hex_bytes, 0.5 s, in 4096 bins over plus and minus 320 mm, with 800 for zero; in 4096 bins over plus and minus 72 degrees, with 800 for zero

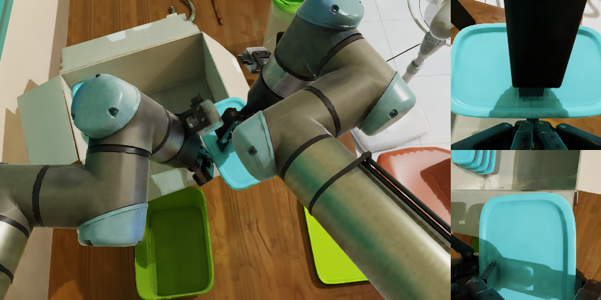R 29 639 309, -36 92 -17, 83 40 39, 84. L -32 653 278, 36 92 17, 42 0 -91, 0. Camera 901, 0 91 42, 100 0 0

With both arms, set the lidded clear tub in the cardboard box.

8AF7CF8158037E77C50E67D275D7ED8187F67C9FFF
